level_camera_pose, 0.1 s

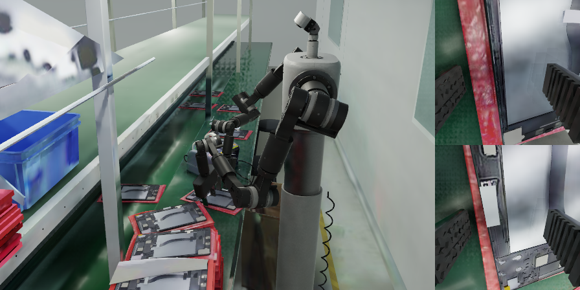R 21 898 1880, -14 96 -24, -51 -28 -81, 60. L -37 893 1744, 13 96 25, 47 -28 83, 62. Camera 930, 0 34 94, 100 0 0
R505724720486596476449472419060 L491723686513596525547472583062

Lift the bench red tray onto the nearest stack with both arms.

R505725720486596476449472419060 L491724686514596524548472583061
